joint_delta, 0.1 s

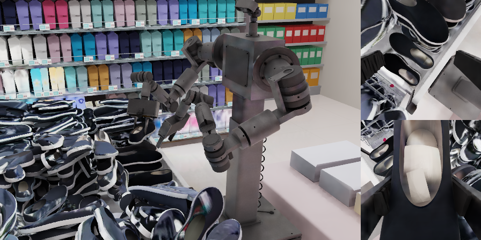R joints 140 -88 -100 -83 17 109 -22, 519 -106 343, 29 38 -88, 80 -60 0, 52. L joints 25 73 -10 -106 -48 85 -47, 439 74 341, 29 -39 -87, -80 -60 0, 96. Camera 943 1675 1068, -32 -88 -34, -94 34 0

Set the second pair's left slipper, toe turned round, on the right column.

R495492500486455497562459 L529527486483553566417501
